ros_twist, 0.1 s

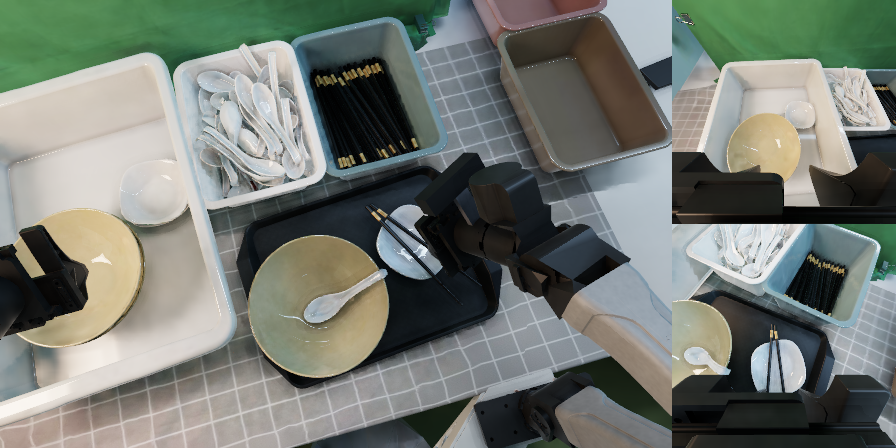R 283 -219 116, 52 26 -82, 47 -88 2, 50. L 333 304 249, 72 0 -69, 1 -100 1, 74. Camera 154 -12 766, 30 -7 -95, -26 -97 -1

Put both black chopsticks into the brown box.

right_twist: {linear: {x: -0.003, y: 0.011, z: -0.012}, angular: {x: 0.00, y: 0.03, z: 0.08}}
right_gripper: {position: 0.050}
left_twist: {linear: {x: 0.000, y: 0.000, z: 0.000}, angular: {x: 0.00, y: 0.00, z: 0.00}}
left_gripper: {position: 0.074}
